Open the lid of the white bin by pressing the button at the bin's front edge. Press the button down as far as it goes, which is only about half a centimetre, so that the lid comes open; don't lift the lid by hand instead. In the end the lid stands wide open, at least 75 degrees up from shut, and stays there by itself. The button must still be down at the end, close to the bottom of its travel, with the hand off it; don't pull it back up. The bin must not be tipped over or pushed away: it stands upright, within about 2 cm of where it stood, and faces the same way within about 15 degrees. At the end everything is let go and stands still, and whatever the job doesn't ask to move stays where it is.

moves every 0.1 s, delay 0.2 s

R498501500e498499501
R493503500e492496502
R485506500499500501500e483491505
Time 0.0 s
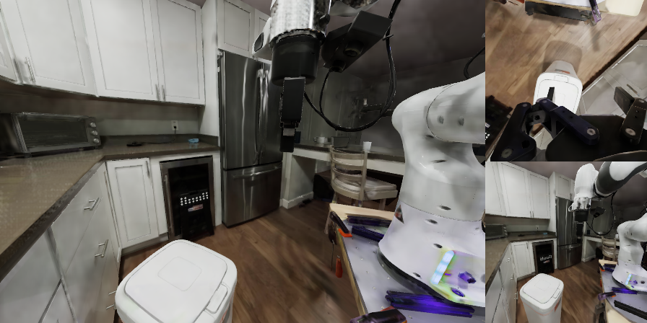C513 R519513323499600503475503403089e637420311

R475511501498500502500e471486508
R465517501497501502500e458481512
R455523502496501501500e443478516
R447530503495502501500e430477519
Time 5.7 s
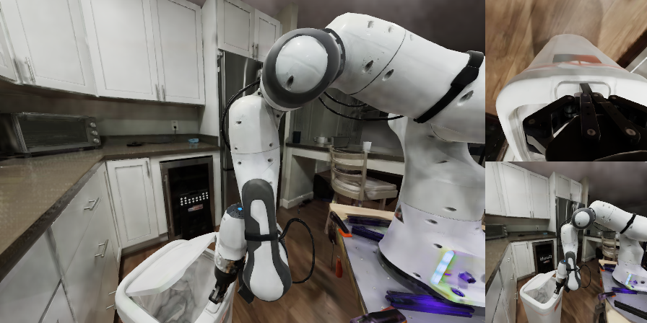C513 R482641349482598509457500410000e521479333

R498511501
R498510501
R499509501
R499509501
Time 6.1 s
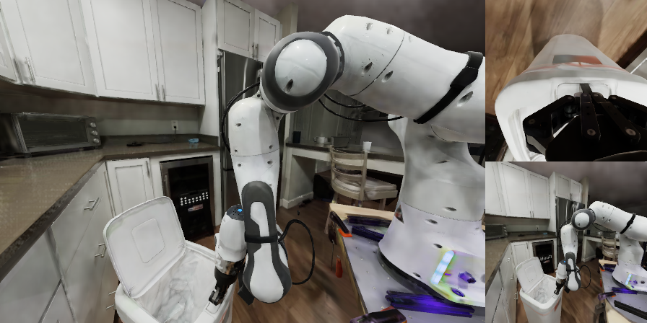C513 R482642349482598509457500410000e521480333

R499509501
R499509501
R499509501
R499509501
R499509501
R499509501
R499509501
R499509501
R500492500500501500514
R502476500500501500509
R505455498500501500540
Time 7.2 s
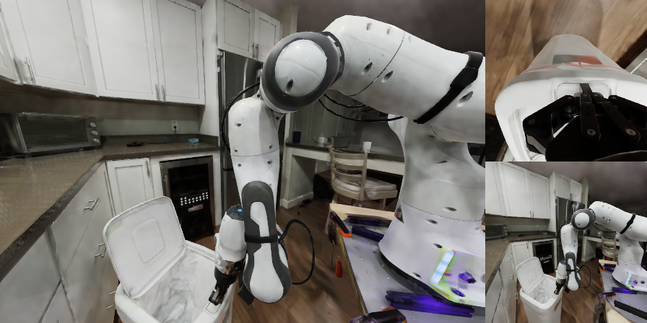C513 R482641349481598509457500410001e521479333

R510436495500501500540
R515433495500501499540
R518438494500501498540
R519456495499501497540
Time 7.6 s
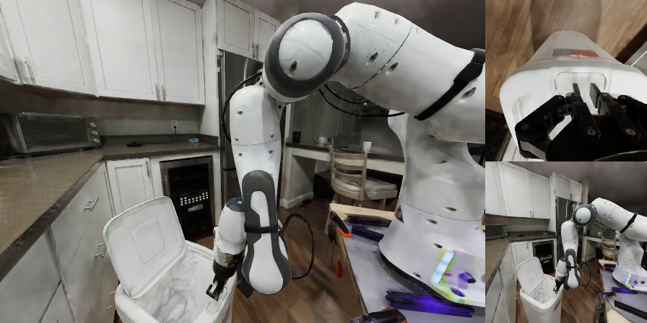C513 R480633349479597509457500410027e523473332

R518473497499501497540
R516486498499501497538
R513493499499501497528
R511495499499501497519
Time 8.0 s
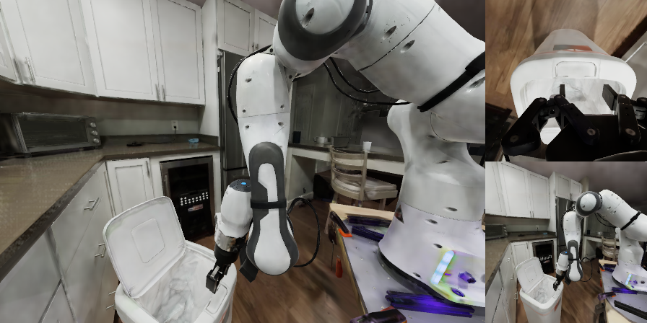C513 R482622348479597509457499410065e526461331

R509494500500501497510
R507494500
R504494500
R502496500
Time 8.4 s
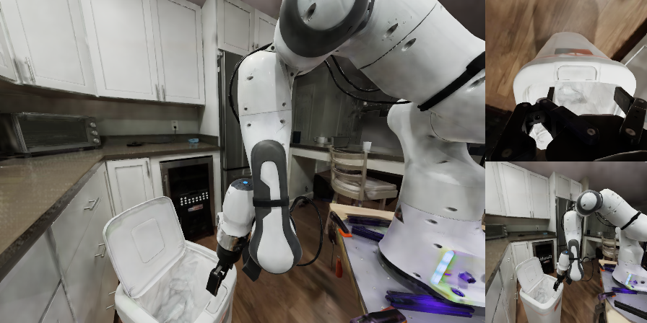C513 R484621348481598509456500410089e527460331

R501498499
hold
R499502498
R499502498
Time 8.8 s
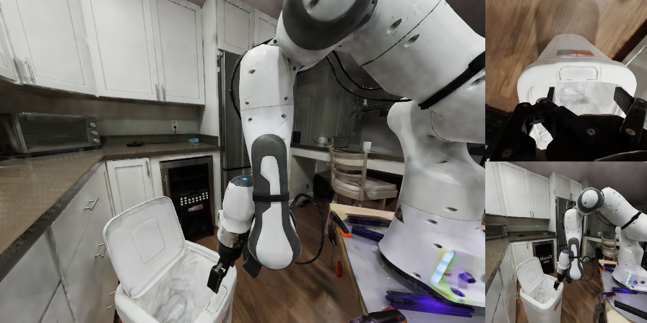C513 R485619348482598510456501410089e528458331

R499502499
R499502500
R499502501
R499502501
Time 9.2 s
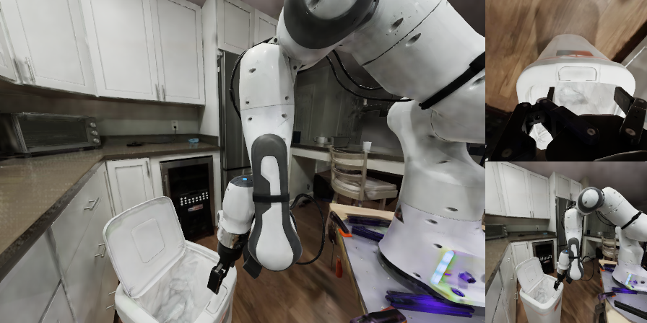C513 R485620348482598510456501410089e528458330

R499502501
R499502501
R499502501
R499502501
R499502501
R499502501
R499502501
R498501501
R498501501
R498501501
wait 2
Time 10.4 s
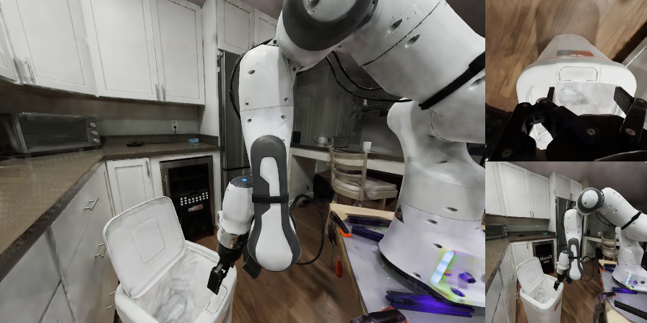C513 R485620348482598510456501410089e528458330

done
